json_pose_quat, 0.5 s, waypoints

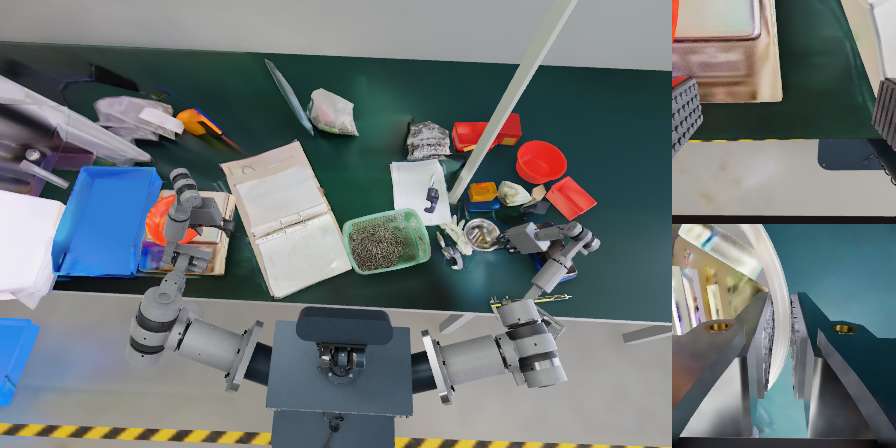R 462 -570 50, 24 28 -93, -60 -72 -37, 8. L 374 423 212, -1 0 -100, -2 -100 0, 81. Camera -131 14 1319, 45 1 -89, 5 -100 1
{"right": {"position": [0.462, -0.570, 0.050], "rotation": [0.175, -0.924, 0.334, -0.064], "gripper": 0.008}, "left": {"position": [0.374, 0.423, 0.212], "rotation": [0.001, -1.000, 0.008, 0.007], "gripper": 0.081}}

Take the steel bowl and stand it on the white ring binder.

{"right": {"position": [0.450, -0.502, 0.124], "rotation": [0.181, -0.947, 0.259, -0.051], "gripper": 0.000}, "left": {"position": [0.417, 0.283, 0.239], "rotation": [-0.066, -0.998, -0.009, 0.004], "gripper": 0.068}}
